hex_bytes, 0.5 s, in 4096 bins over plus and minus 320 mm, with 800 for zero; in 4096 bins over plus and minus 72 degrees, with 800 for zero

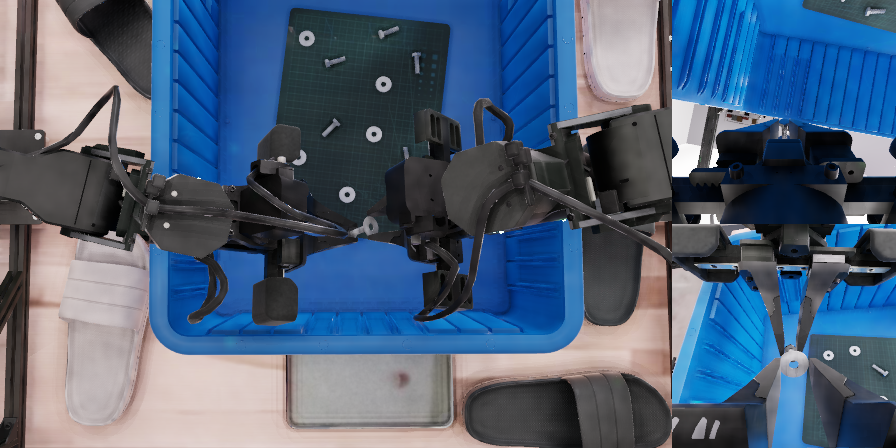R 29 621 39, -73 67 -14, -3 17 98, 20. L -5 647 33, 90 43 -8, 0 18 98, 10. Camera 861, -2 100 6, 100 2 0

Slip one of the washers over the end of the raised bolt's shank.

7FA7FE81F8087FB807FFF8028058018028047FDFFF
